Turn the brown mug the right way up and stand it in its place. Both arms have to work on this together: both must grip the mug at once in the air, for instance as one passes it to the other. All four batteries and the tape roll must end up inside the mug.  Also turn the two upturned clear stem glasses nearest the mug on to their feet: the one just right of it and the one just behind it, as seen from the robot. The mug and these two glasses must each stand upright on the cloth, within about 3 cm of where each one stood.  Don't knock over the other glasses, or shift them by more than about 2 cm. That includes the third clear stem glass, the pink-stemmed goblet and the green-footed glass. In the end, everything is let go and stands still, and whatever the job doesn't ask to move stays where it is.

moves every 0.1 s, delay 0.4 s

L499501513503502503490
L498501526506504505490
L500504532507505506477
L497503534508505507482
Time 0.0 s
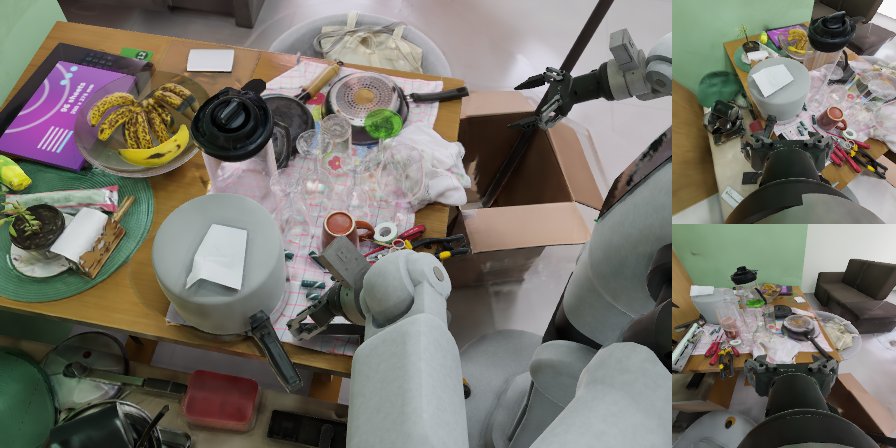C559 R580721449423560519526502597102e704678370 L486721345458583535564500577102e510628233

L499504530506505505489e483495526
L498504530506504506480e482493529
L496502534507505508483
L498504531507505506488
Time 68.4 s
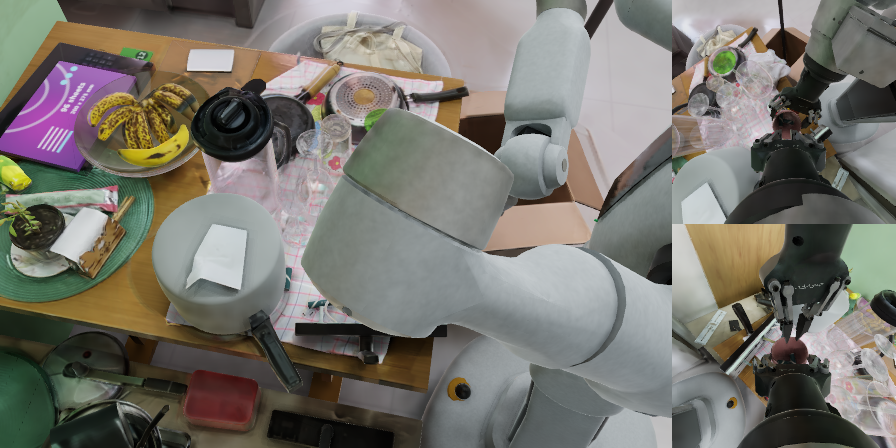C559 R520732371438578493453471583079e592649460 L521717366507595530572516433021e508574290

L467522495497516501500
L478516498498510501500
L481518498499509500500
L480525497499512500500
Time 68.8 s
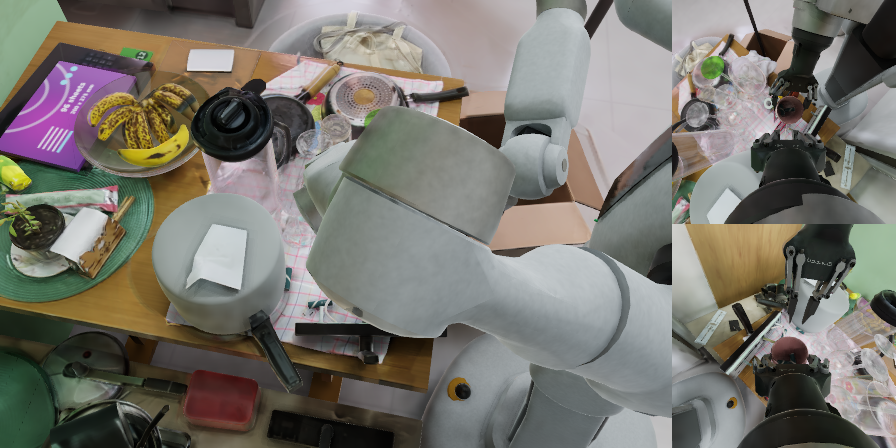C559 R520732371438578493453471583079e592649460 L509718363515596524551513415028e508574291

L478527495498511500500
L478527497498511500500
L479527498498510500500
L482525497498508500500
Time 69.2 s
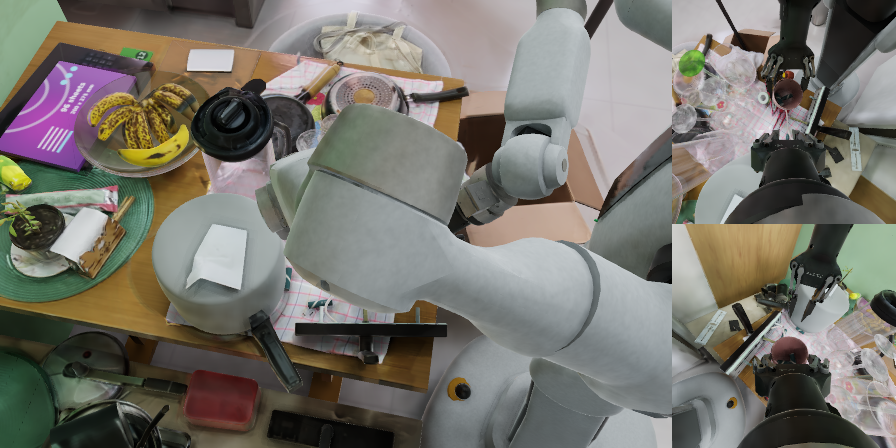C559 R520732371438578493453471583079e592649460 L501726361519597518534511407030e504580297

L485520498499507501500
L490512499500504501500
L493509500499503500500
L492510499499504500500
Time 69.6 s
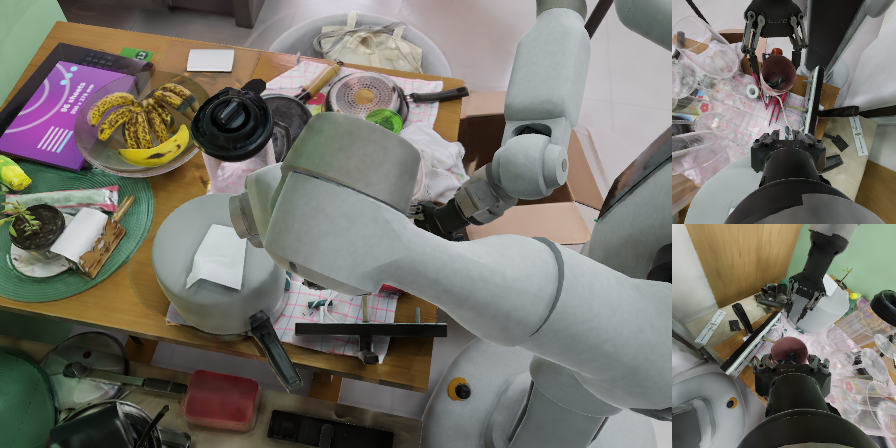C559 R520732371438578493453471583079e592649460 L493737360522597512518508402030e499589303

L492510499499504500500e495512500
L494508499e495511497
L496506501501502500500
L496505500
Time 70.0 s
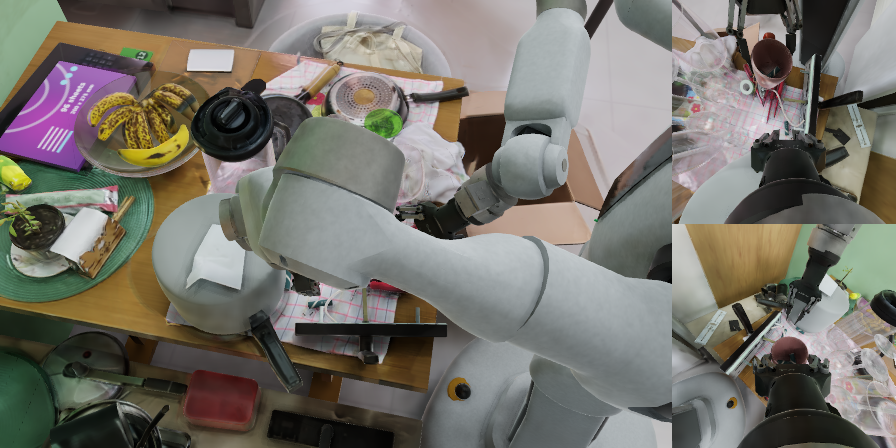C559 R520732371438578493453471583079e592649460 L490743359523597510511507401030e497594306

L497505500500502500500
L496505500
L497505501500502500500
L497504501
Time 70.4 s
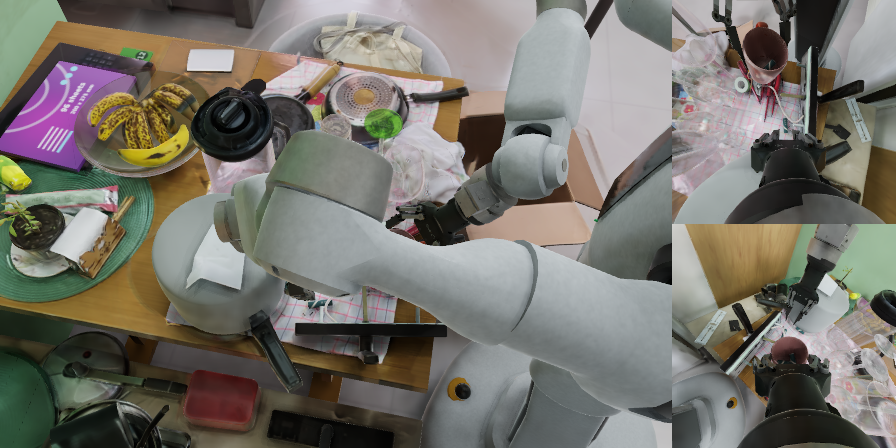C559 R520732371438578493453471583079e592649460 L488746359523597508507507400030e496598307

L498502501
hold
hold
hold
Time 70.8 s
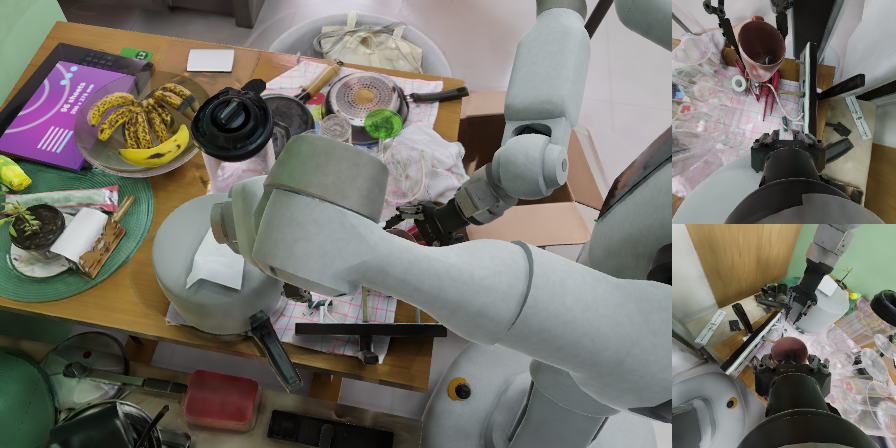C559 R520732371438578493453471583079e592649460 L486748358523597507505506400030e495600308

hold
L502508501499503500500
L503516502498506501500
L505521502498505501500
L504522502
L503523501e494522500
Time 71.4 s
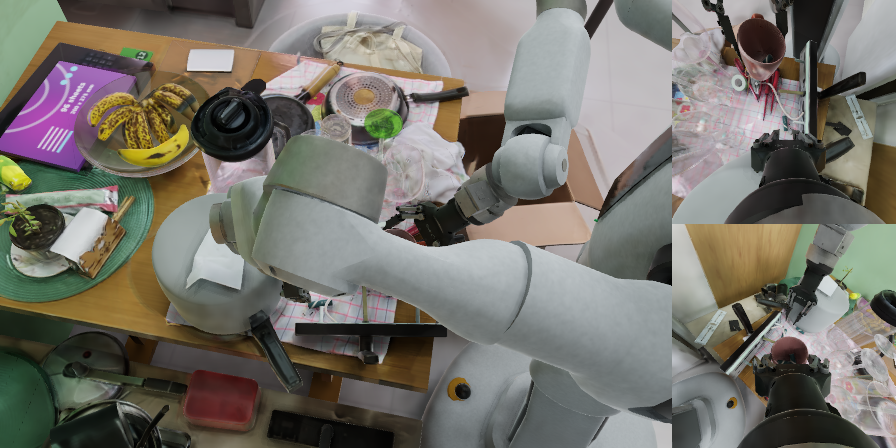C559 R520732371438578493453471583079e592649460 L486749359523597507503506400030e495601308

L503522500e494522497
L502514500
L500508500
L499503501500500500470
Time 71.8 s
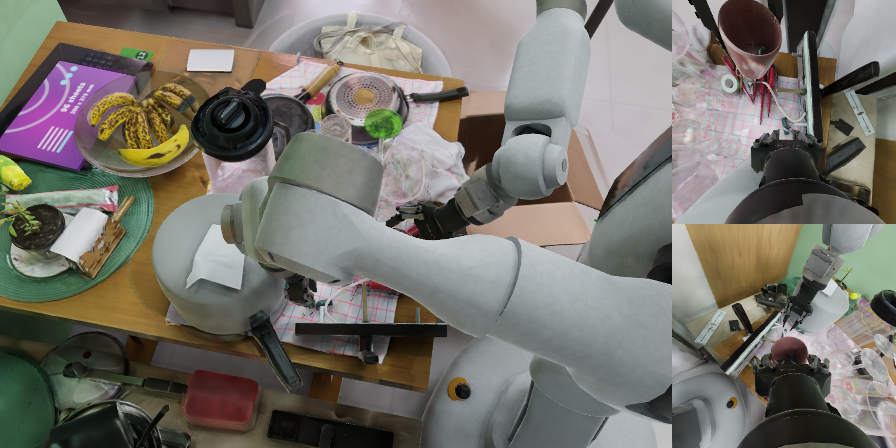C559 R520732371438578493453471583079e592649460 L488757359523597504498504400030e495606313

L499501500500500500470
L499500500500500500481
L500500500500500500487
L500500500500500500487
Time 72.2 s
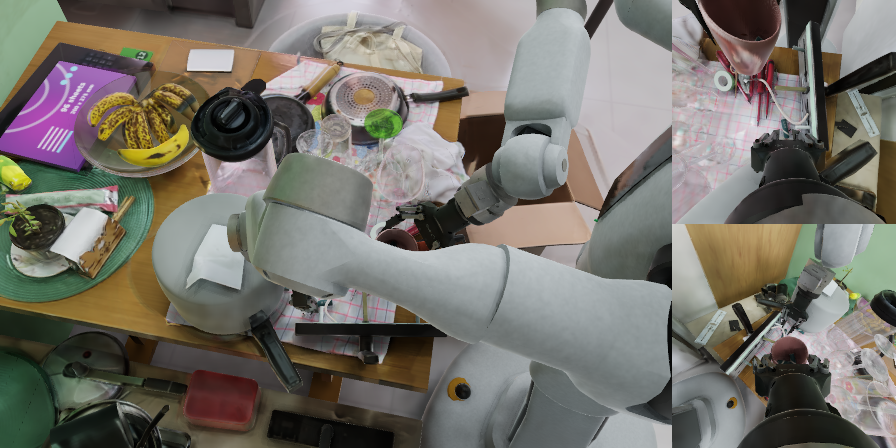C559 R520732371438578493453471583079e592649460 L489762359523597504498504400025e493612313

L500500500500500500487
L499486503
L498472506
L498459510e503474486
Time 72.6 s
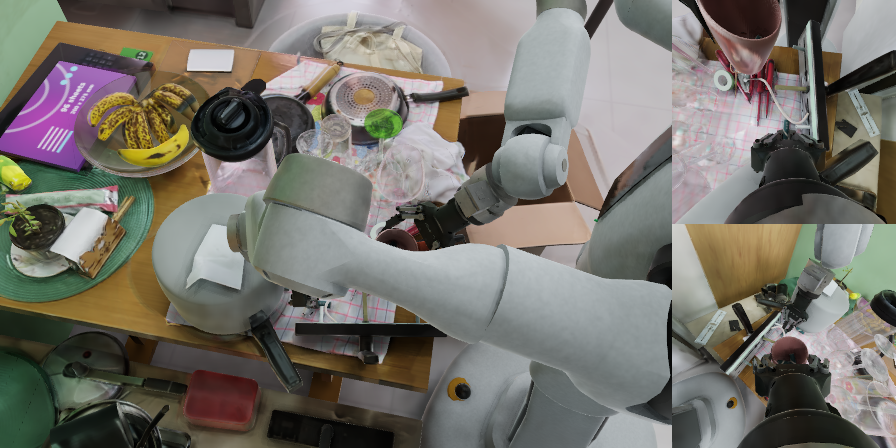C559 R520732371438578493453471583079e592649460 L489763360523597504498504400014e493611312

L501455509e504472483
L508451508503499501490
L512449507505500501490
L519448503505500500490
L522447501505499501490
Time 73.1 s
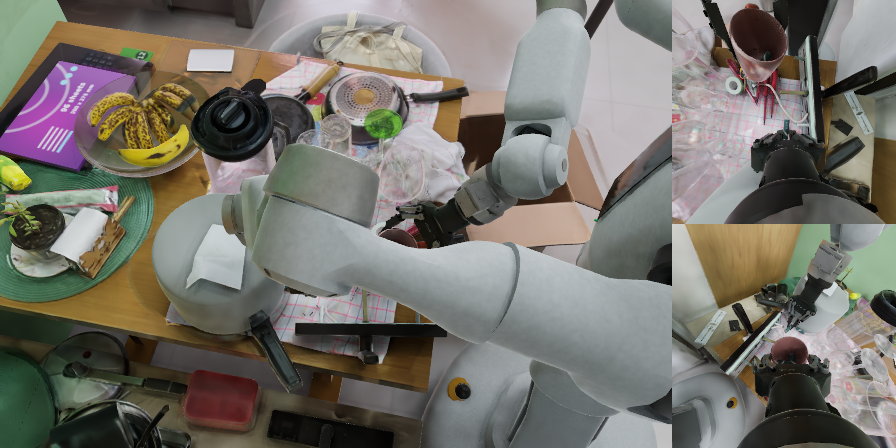C559 R520732371438578493453471583079e592649460 L488751362523597503497504400014e495604309

L529450501506499501490
L535455500507499501490
L538470498507500501490
L538481498506500501490
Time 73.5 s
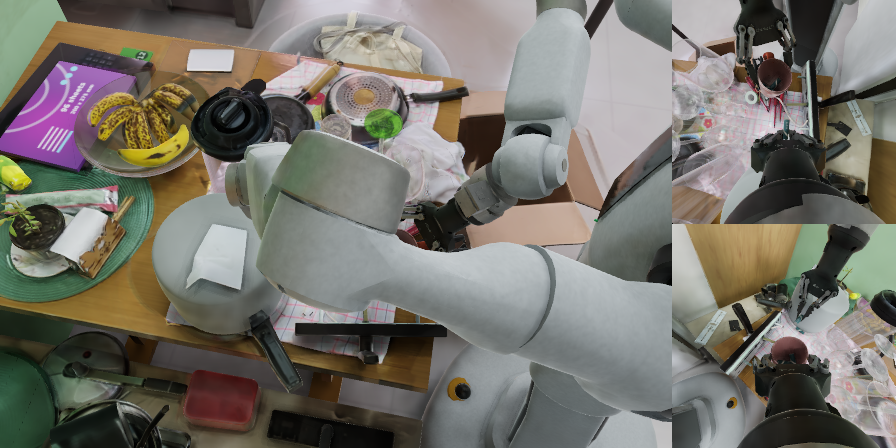C559 R520732371438578493453471583079e592649460 L493730364521597510498510401014e499590299

L537494496505500500490
L535499498505500500490
L531512501504500500490
L528520505503500501490
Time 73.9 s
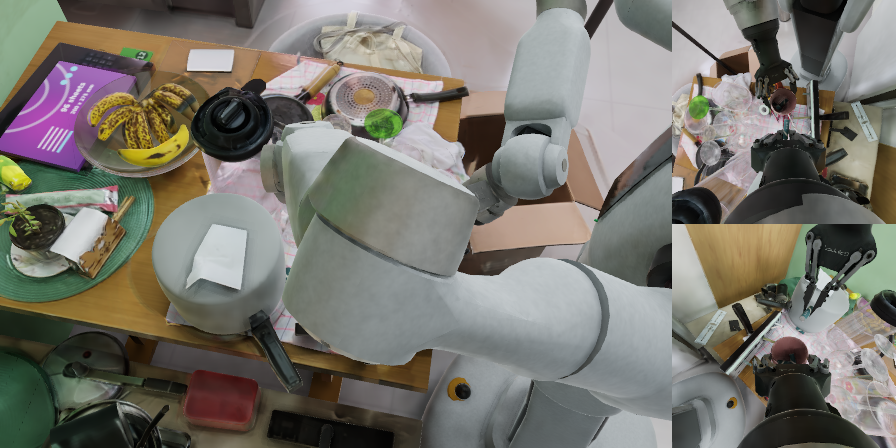C559 R520732371438578493453471583079e592649460 L503715365518597519499519402014e505578288

L520518503
L512517504
L504519507
L503519505
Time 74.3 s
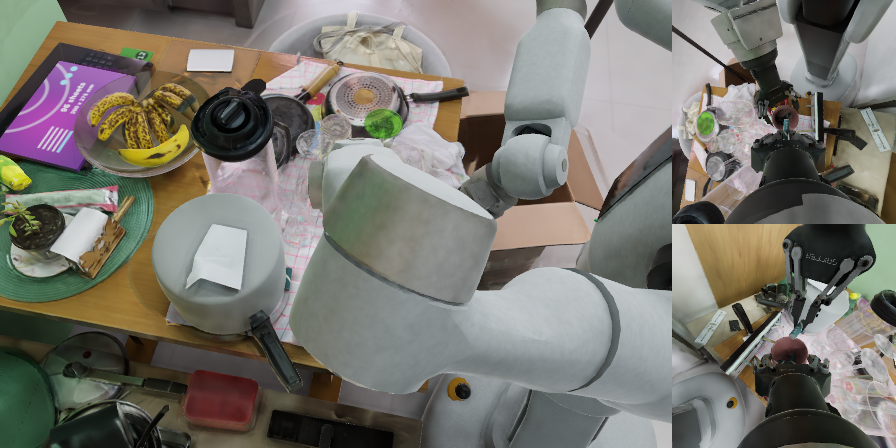C559 R520732371438578493453471583079e592649460 L517716366516595527500527404014e506577284

L500511504
L500509504
L499509505
L500509503
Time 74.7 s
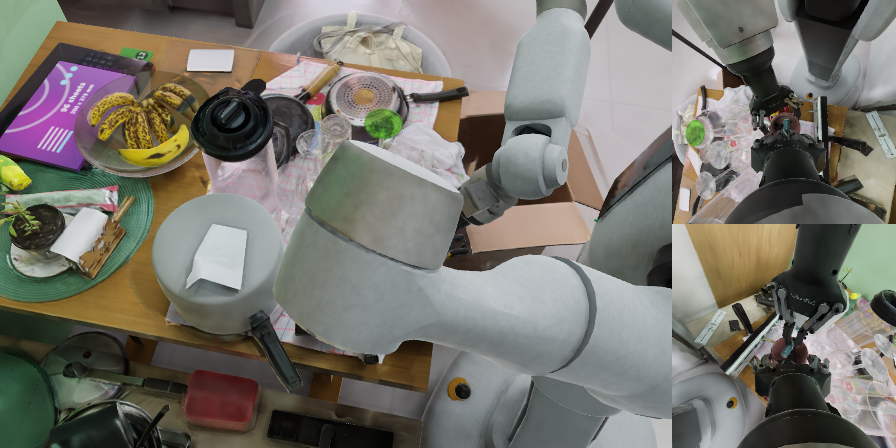C559 R520732371438578493453471583079e592649460 L522724368517595527500527404014e503581291

L499507503
L500506502
L500505502
L500505502
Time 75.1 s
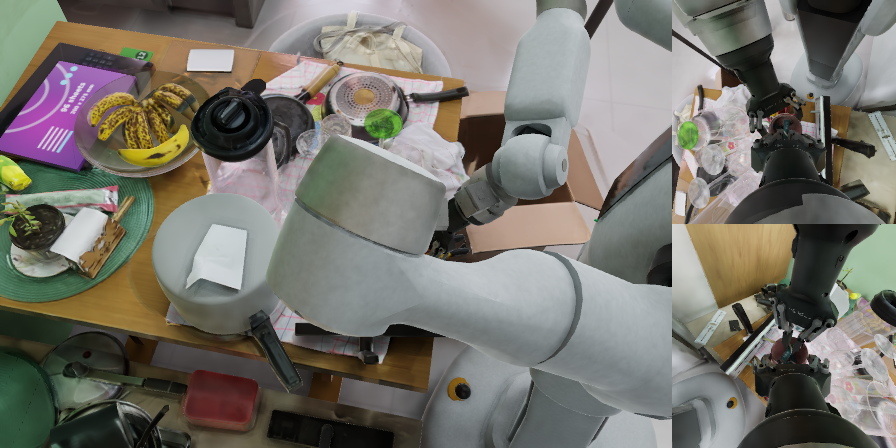C559 R520732371438578493453471583079e592649460 L523728369517595527500527404014e501584294

L499505503
L499505503
L499502502
hold
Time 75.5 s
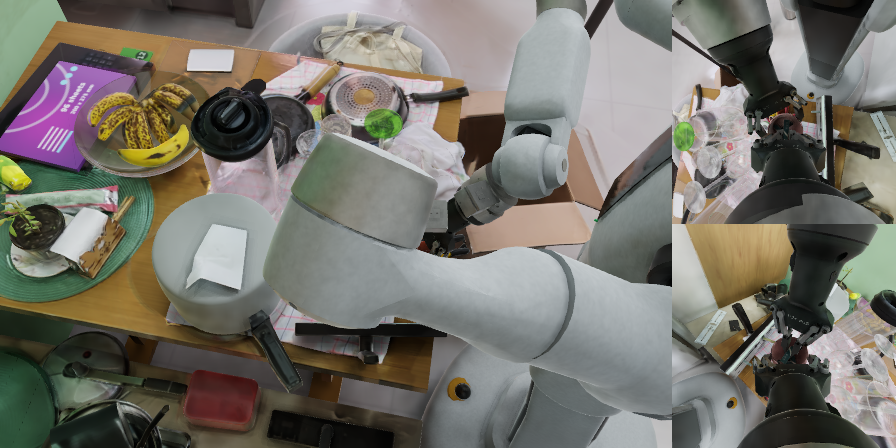C559 R520732371438578493453471583079e592649460 L523730370517595527500527404014e500586296

hold
hold
L499500500501500500514
L499500500501500500509
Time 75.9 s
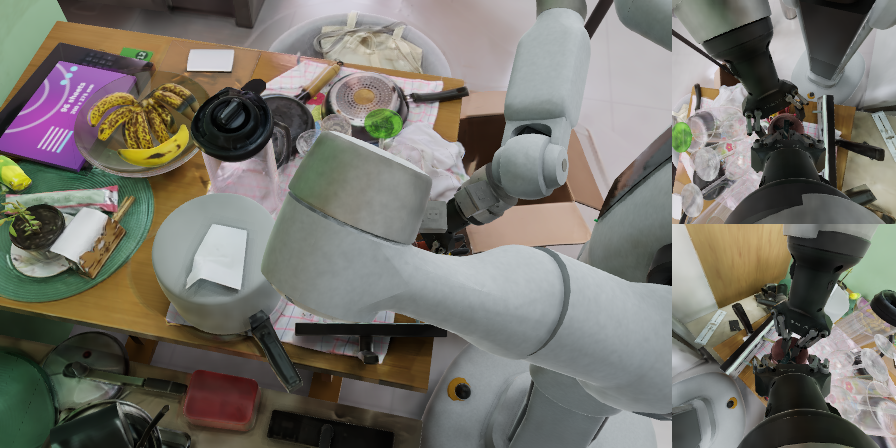C559 R520732371438578493453471583079e592649460 L523732371517595526500527404014e500587297

L500500499500499500507
hold
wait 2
L498486495
L497472490
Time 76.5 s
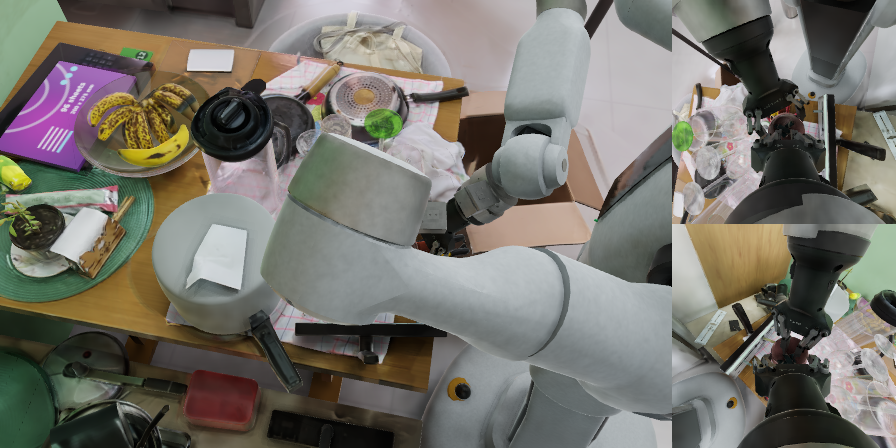C559 R520732371438578493453471583079e592649460 L523732371516595527500528404022e500587297

L485463490499500503508
L477461489497500506508
L468479497496499509523
L466499504495498510520
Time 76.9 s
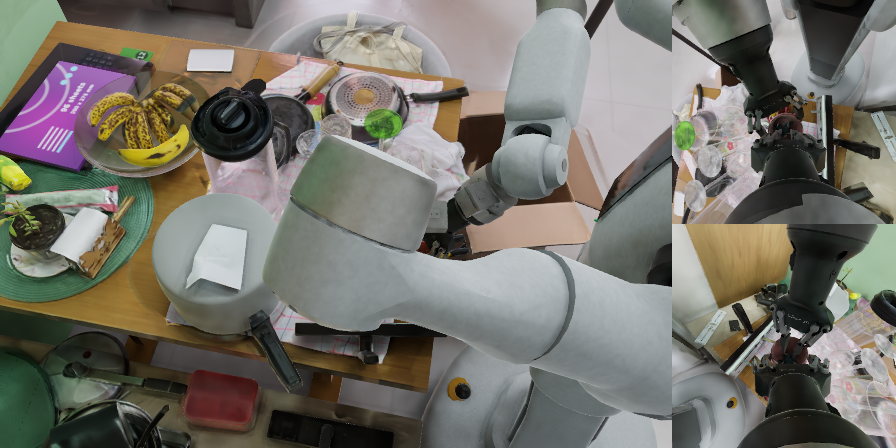C559 R520732371438578493453471583079e592649460 L522728369516595527500527404022e501585295

L464508506494498511513
L476505505496499507500
L480510505497499506509
L475519505496499508508
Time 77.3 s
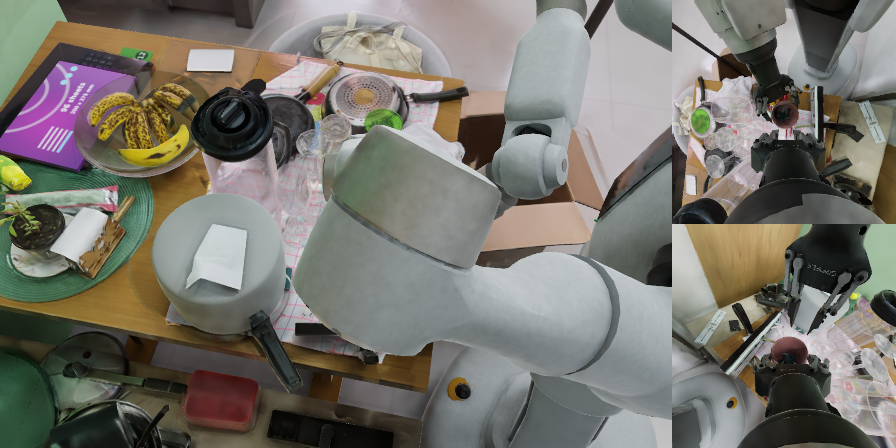C559 R520732371438578493453471583079e592649460 L512717367507597522498523403039e507576289

L471523505495499509506
L480515503497499505500
L482517503498499505500
L478524504497499507500e489523516
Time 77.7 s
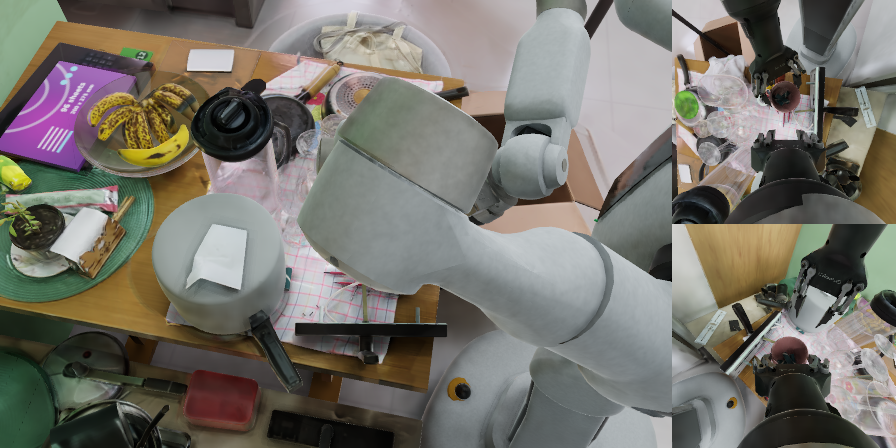C559 R520732371438578493453471583079e592649460 L502721368495599516498516401052e507576299

L478530504496499507500e486530518
L485519504498499504500
L485519504498500504500
L482523504497500505500
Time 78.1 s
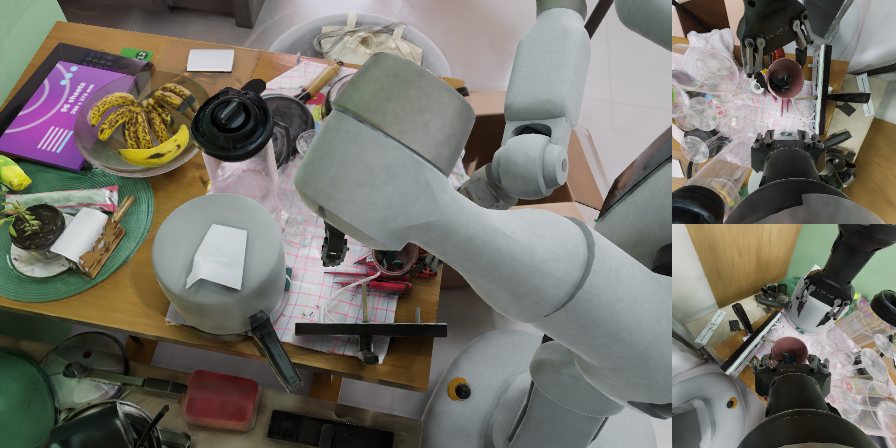C559 R520732371438578493453471583079e592649460 L493729369486598511498511401056e505581308

L484525502497499505500e490528510
L485519503498499504500e489526502
L493511503
L493508504500499502500
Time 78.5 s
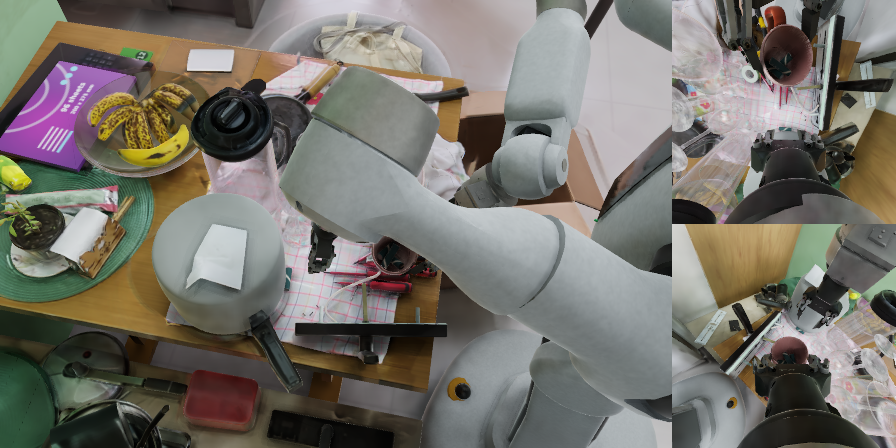C559 R520732371438578493453471583079e592649460 L486738371479597507498506400056e502590314

L492509503499500503500
L494510502e493518497
L493508501499500502500e491518492
L496507501
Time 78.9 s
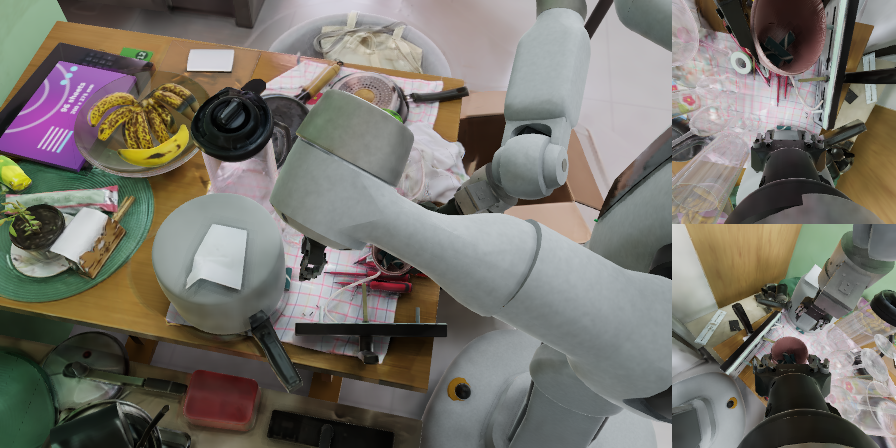C559 R520732371438578493453471583079e592649460 L481745371474597504499503400056e499599317

L498505502
L496504502500499501500
L496504502
L497505501500500501500e495513495
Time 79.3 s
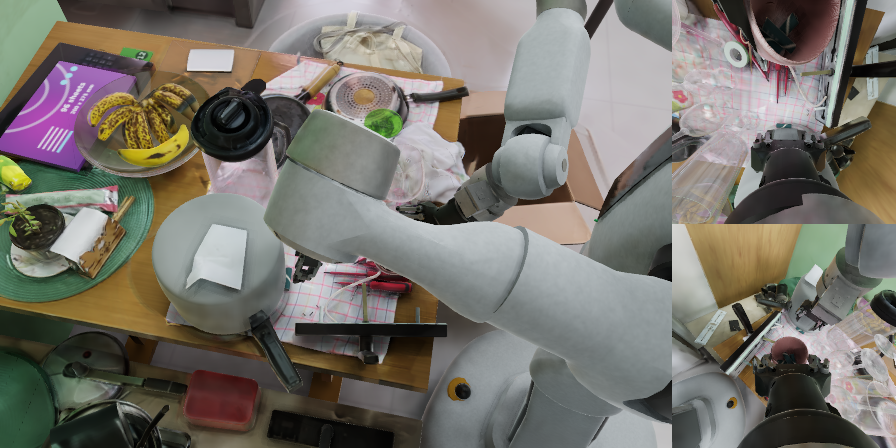C559 R520732371438578493453471583079e592649460 L479749371472596502498502400056e497604317

L497504501e494513492
L500503500
hold
hold
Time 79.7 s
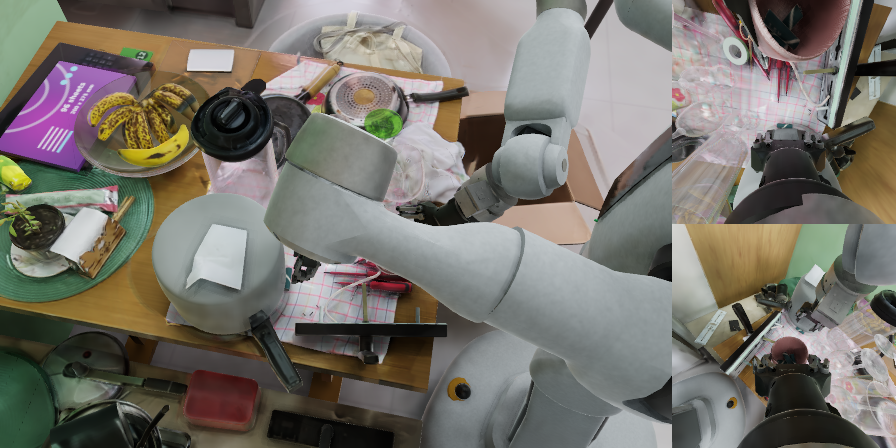C559 R520732371438578493453471583079e592649460 L478750372471596502499502400056e496605318

hold
L496511501499500501500
L492522501
L491527501
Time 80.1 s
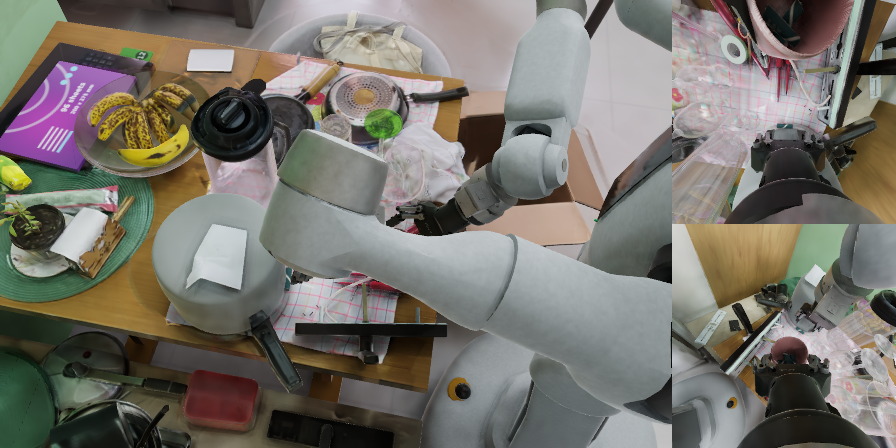C559 R520732371438578493453471583079e592649460 L477751372470596502499502400056e495609316

L490526501
L493518501e497521500
L496510500e496515496
L499504501500500500478
L500501501499500500478
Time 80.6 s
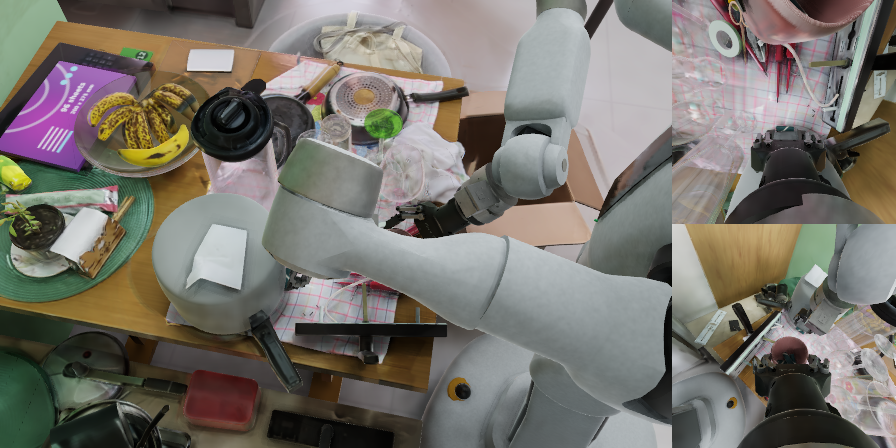C559 R520732371438578493453471583079e592649460 L475759372470595501499501400056e494615318

L501500501500500500485
L501500501500500500489
L501500500500500500489
L500500500500500500489
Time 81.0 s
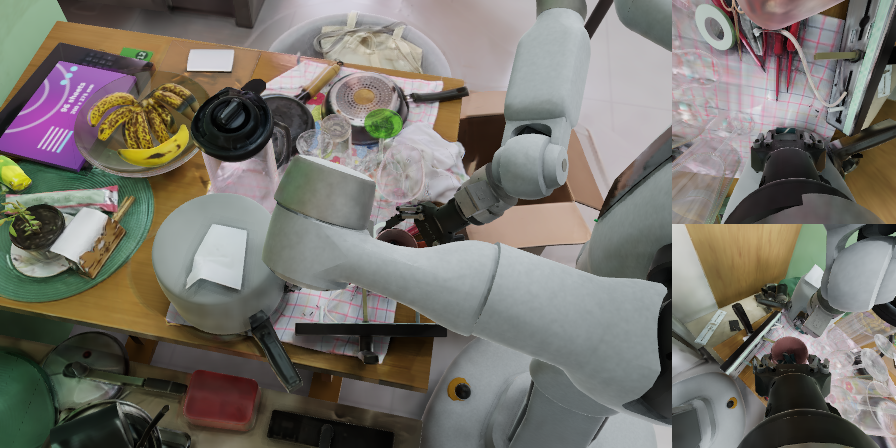C559 R520732371438578493453471583079e592649460 L473763372469595501499500400048e494620318

L507500500500501497490
L514499499499502493490
L519499498499503489490
L520498497499504487490
L517498496499503488490
L515498498499503489490e496503488
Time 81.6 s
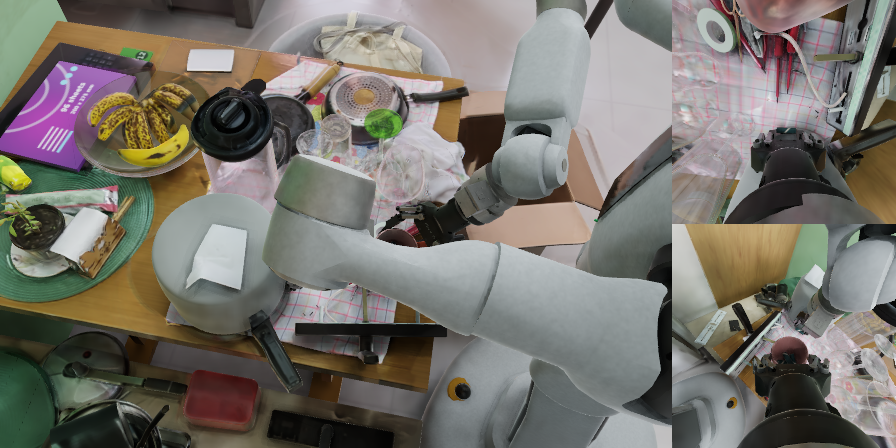C559 R520732371438578493453471583079e592649460 L475763373472596500498500400046e493619318

L512499500500502491490e497504491
L510502499500501494490
L507502499500501497514
L502500500500500499514
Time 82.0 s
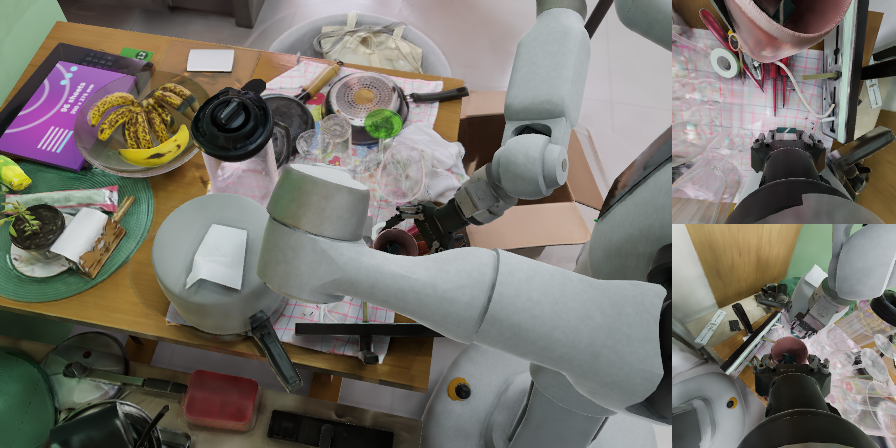C559 R520732371438578493453471583079e592649460 L483763371490599500492499400046e492619314

L500499500500500500510
hold
hold
hold
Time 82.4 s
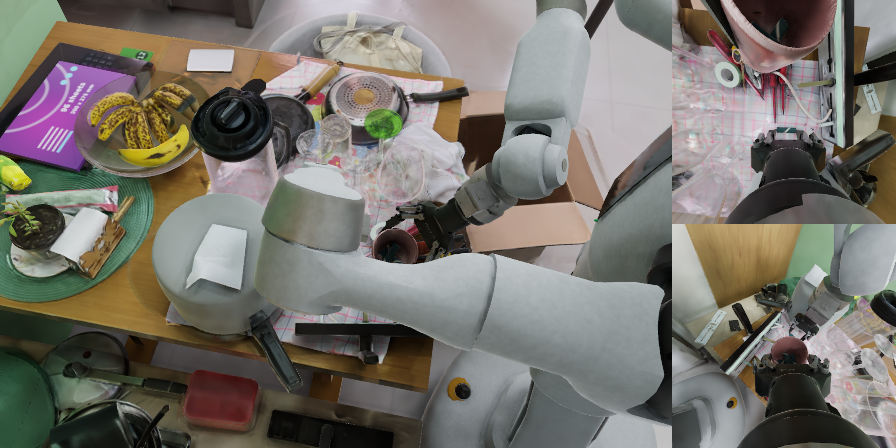C559 R520732371438578493453471583079e592649460 L487763371497600500490499401052e492620312

hold
L500487500501500500500
L500474499502500500500
L500469497509500502482
L502472494514501503482
L506480488512501501478
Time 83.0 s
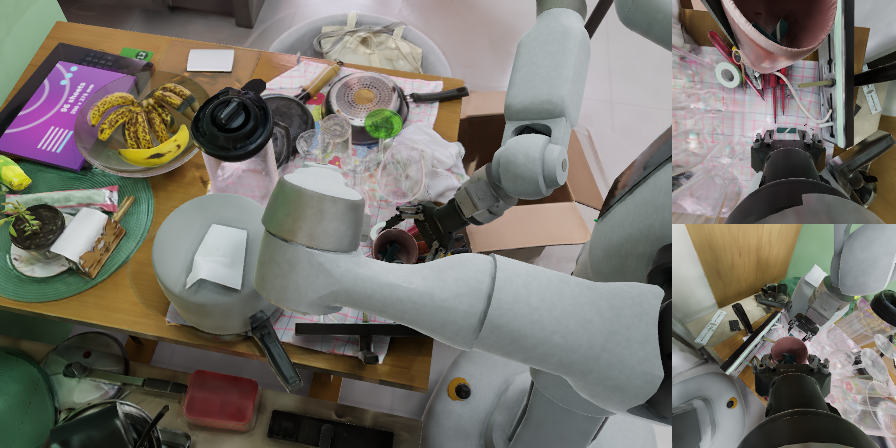C559 R520732371438578493453471583079e592649460 L487762371497600500490500401058e492619310

L507484491510501501487
L504491496507487498493
L504498498504472494500
L502501501503463492500
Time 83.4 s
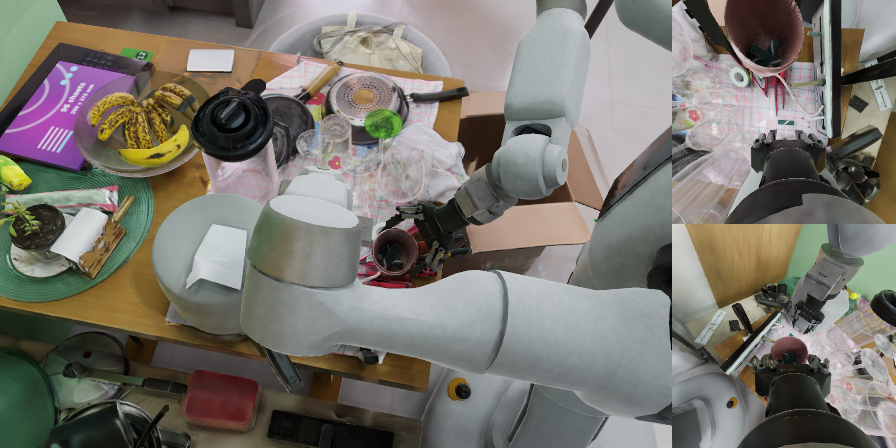C559 R520732371438578493453471583079e592649460 L485751370494599514490513401041e491611298

L502501500503459490500
L500500500503457490500
L498500501504457491500e498515489
L499501502504457491500e499513491
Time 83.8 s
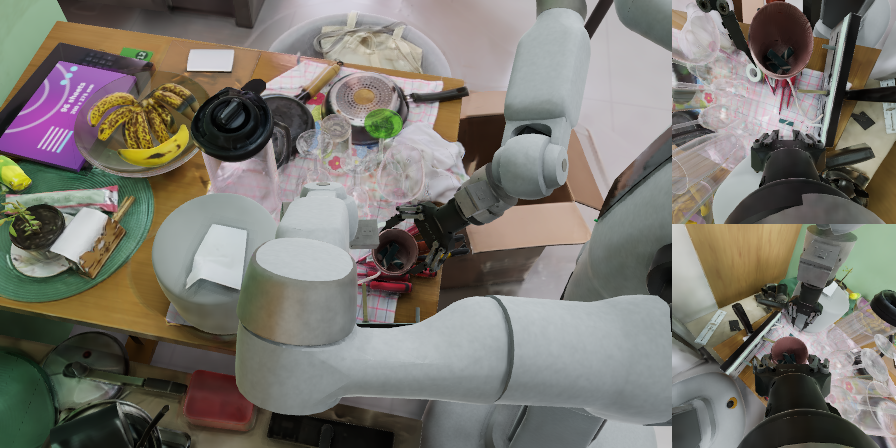C559 R520732371438578493453471583079e592649460 L487748368493597521518522404032e490611287

L498501500503457491500
L499501500503462492500
L497500499502467493500e501484512
L496500498500482497500e501487510
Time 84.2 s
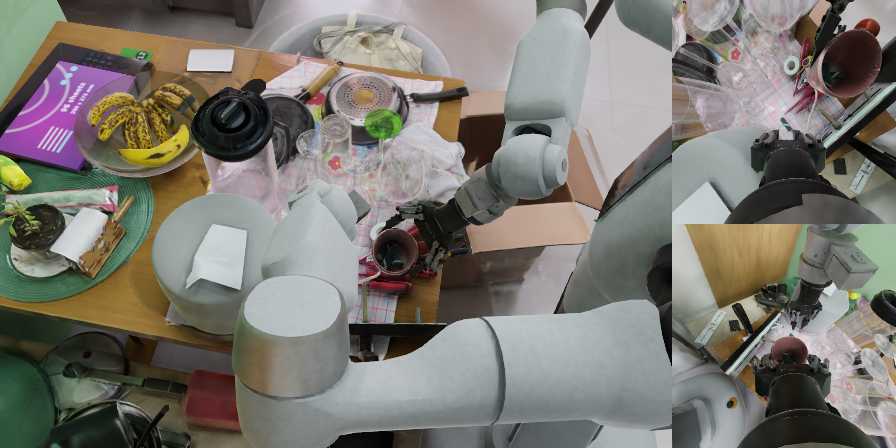C559 R520732371438578493453471583079e592649460 L488748368494597522569520431032e489618282

L495500500500496501500
hold
hold
hold
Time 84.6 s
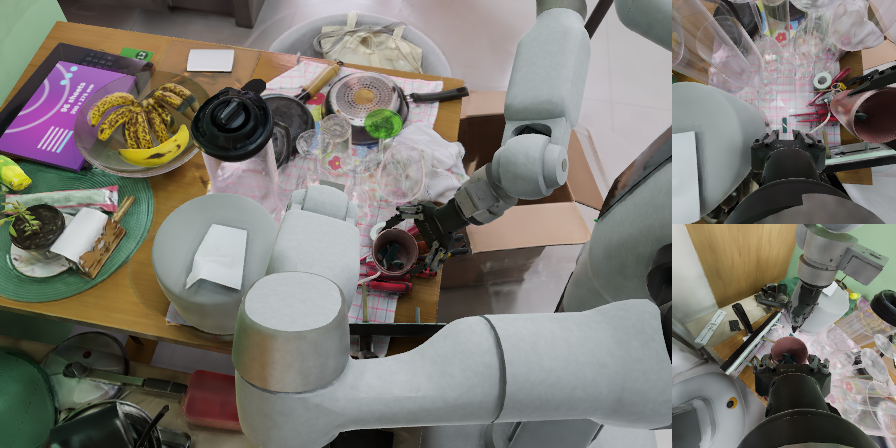C559 R520732371438578493453471583079e592649460 L489748369494597522598510482032e489617283

hold
L501509500499500498500
L502518501499499497500
L499524502e500500525
L499524503499499499500e500497530
L495522502
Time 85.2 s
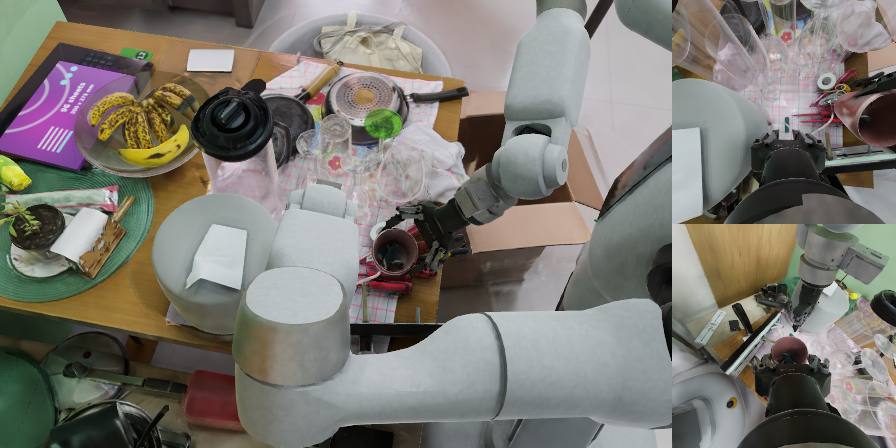C559 R520732371438578493453471583079e592649460 L488748369493597522598511486032e490616284

L494521503
L498517501e502498522
L498509502e504490524
L495502500500501501468
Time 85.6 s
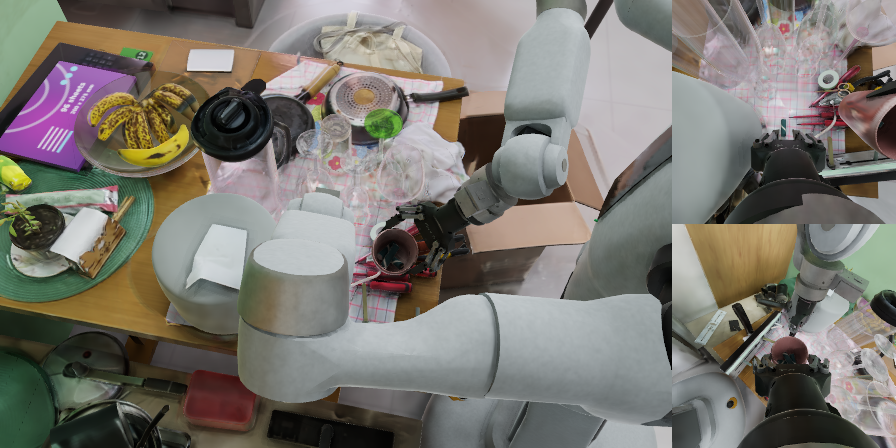C559 R520732371438578493453471583079e592649460 L489757371496598521599507486032e489617293

L495500499500500500468
L497500499500500500480
L497499500500500501488
L498499500500500501488
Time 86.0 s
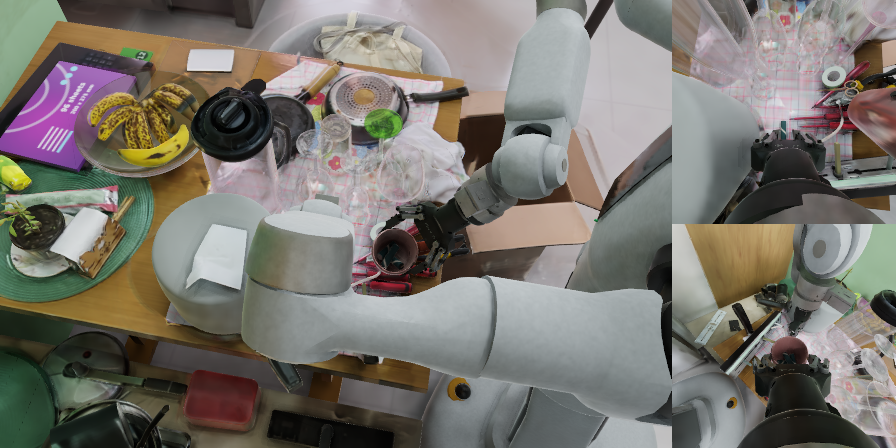C559 R520732371438578493453471583079e592649460 L489763371496598521599507487026e490618300

L499499500500500500488
L500486498
L499473497
L506461495e508461494
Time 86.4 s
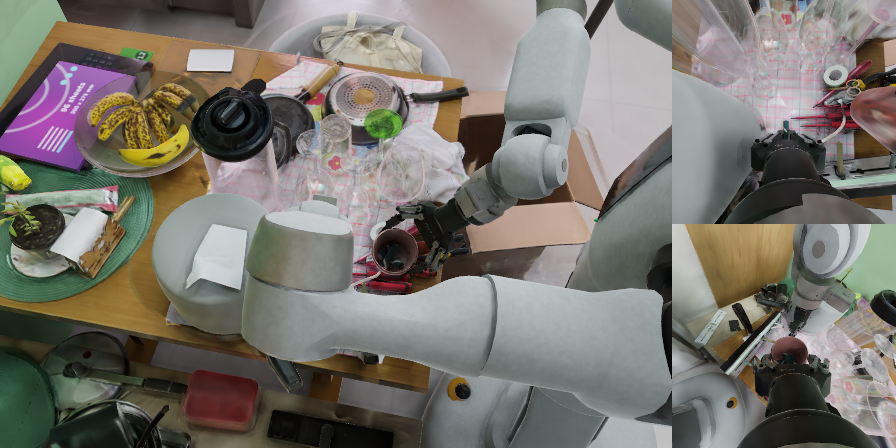C559 R520732371438578493453471583079e592649460 L488763371496598521599507486013e490617300

L516456492e512453494
L522454489502501500490
L526455486
L530456484502501498490e519455482
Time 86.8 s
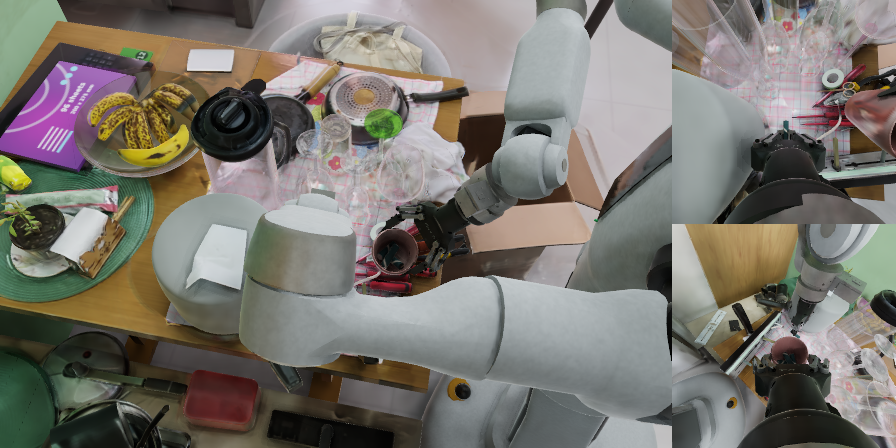C559 R520732371438578493453471583079e592649460 L488755370496598521599507487013e491611297

L532455489503501498490e524451487
L536460491502501499490
L543465496503501499490
L543479502503502499490e516476501
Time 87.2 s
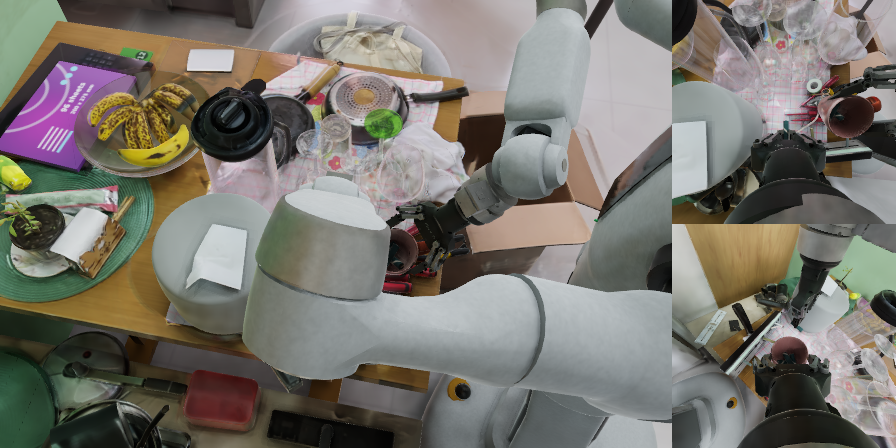C559 R520732371438578493453471583079e592649460 L495736366496597524599507487013e496594290

L540490507503502499490e513481516
L535496505
L521498503
L512507506501501499490
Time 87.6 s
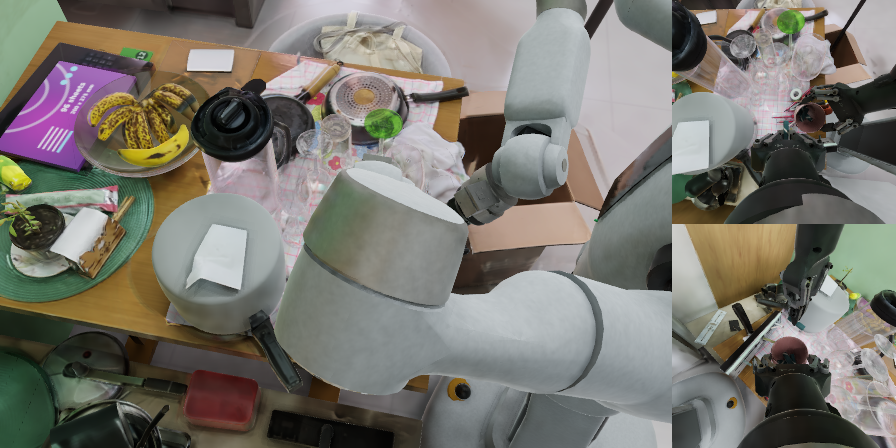C559 R520732371438578493453471583079e592649460 L510721365498596528599506487013e504580285

L508515508e497505521
L509517507e497505524
L504510504
L502509504
